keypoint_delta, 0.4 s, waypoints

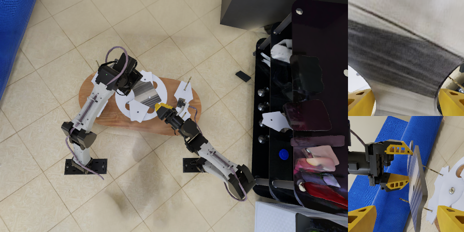R 54 946 281, -71 2 70, 34 88 32, 60. L -72 956 388, 28 92 28, 61 -40 69, 61. Camera 1370, 12 96 24, 99 -12 0

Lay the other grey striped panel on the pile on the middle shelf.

R489500507496496495497504498 L496480491496498499518491527
